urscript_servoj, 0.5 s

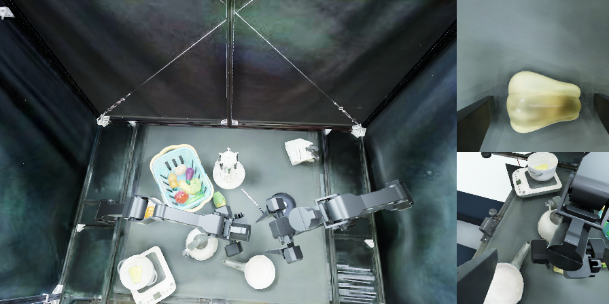R joints -1 70 80 -49 0 -1, -100 -130 308, -23 73 -64, 95 30 1, 86. L joints 6 133 105 -48 -7 -25, -53 -38 17, 8 -26 -96, -95 -31 0, 83. Camera -205 -24 1218, 38 1 -92, 2 -100 0
servoj([-0.0144, 1.2269, 1.3937, -0.8594, -0.0065, -0.0113]) # right
rq_move(0) # right
servoj([0.1033, 2.3152, 1.8337, -0.8364, -0.1205, -0.4432]) # left
rq_move(10) # left

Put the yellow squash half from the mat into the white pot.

servoj([0.1034, 2.3173, 1.8324, -0.8327, -0.1205, -0.4382]) # left
rq_move(215) # left
